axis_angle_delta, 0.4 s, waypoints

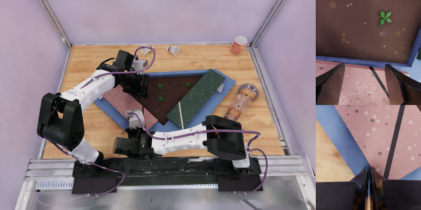R 149 134 61, 78 21 -58, 23 -97 -4, 0. L 320 116 114, 31 -45 -84, -47 -84 28, 62. Camera -122 44 838, 46 -1 -89, -2 -100 0

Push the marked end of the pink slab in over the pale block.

right position: 0.5 -1.1 0.0; rotation: -0.81 -0.44 -0.38 2.5
left position: 0.0 0.0 0.0; gripper: 6.2
